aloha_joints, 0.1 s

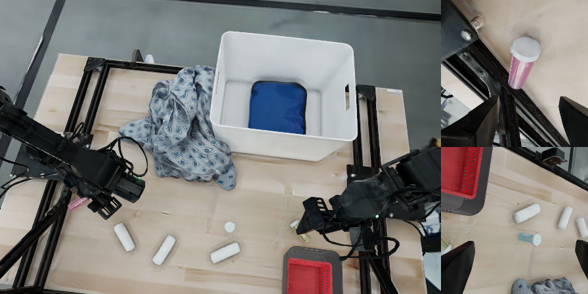R joints 31 56 50 -45 -6 -75, -145 -225 217, -39 51 -77, -14 79 60, 77. L joints -17 91 45 -70 23 -71, -111 351 71, -23 51 -83, -58 -76 -31, 45. Camera -230 -25 873, 36 3 -93, 11 -99 2
[-0.293, 1.585, 0.777, -1.219, 0.405, -1.241, 0.57, 0.537, 0.973, 0.879, -0.785, -0.099, -1.314, 0.96]

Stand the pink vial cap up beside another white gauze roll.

[-0.308, 1.554, 0.718, -1.227, 0.400, -1.205, 0.58, 0.537, 0.973, 0.879, -0.785, -0.099, -1.314, 0.98]
